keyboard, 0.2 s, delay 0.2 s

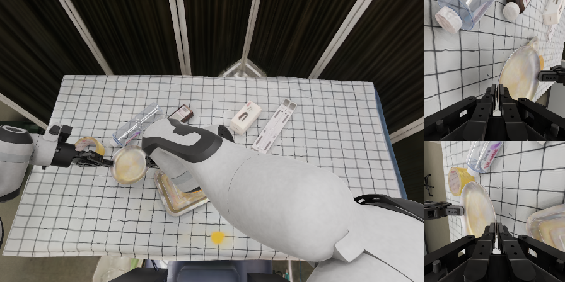R -190 739 210, -71 71 1, 71 71 -1, 4. L -342 757 215, 77 64 -2, 64 -77 0, 4. Camera 863, 1 93 37, 100 -1 0

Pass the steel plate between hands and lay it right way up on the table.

R> d1 z23 L> a1 x4
